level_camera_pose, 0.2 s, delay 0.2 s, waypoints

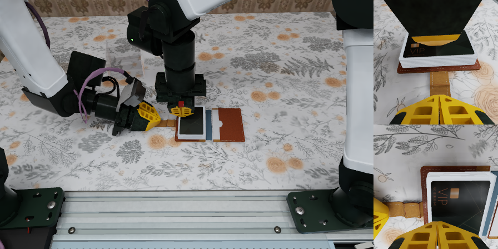R -20 415 376, 0 100 1, 100 0 -3, 0. L -85 444 378, 93 37 -4, -5 2 -100, 0. Camera 457, -2 77 63, 100 2 0
R495604344500600501600500497000 L479611344593537496495502400000

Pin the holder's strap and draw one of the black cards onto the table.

R496605344499600500600501498000 L477614342591542496497498400000
